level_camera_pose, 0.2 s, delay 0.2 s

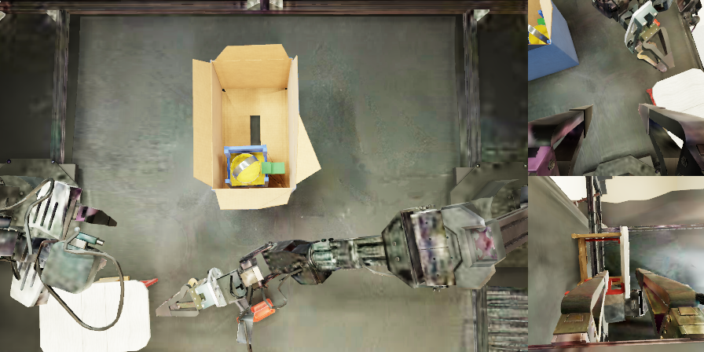R -186 754 -161, -90 2 -43, -2 -100 -1, 34. L -238 597 -35, 45 89 -10, -28 3 -96, 49. Camera 848, -1 99 10, 100 1 0
R454689210410502457498400499034 L440649241545589490472503404049

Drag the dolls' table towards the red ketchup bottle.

R453688210409501457499400500035 L439648242546589492481501402050
